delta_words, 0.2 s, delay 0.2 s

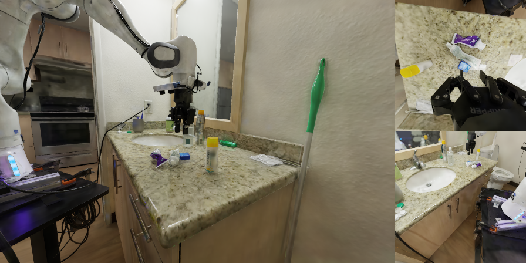R -62 91 593, -4 100 -1, -64 -2 77, 53. Camera 200, 0 15 99, 100 -3 0

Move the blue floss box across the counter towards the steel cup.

R right 18 down 28 near 3 tipnear 1 cw 21 tipleft 1 open 15
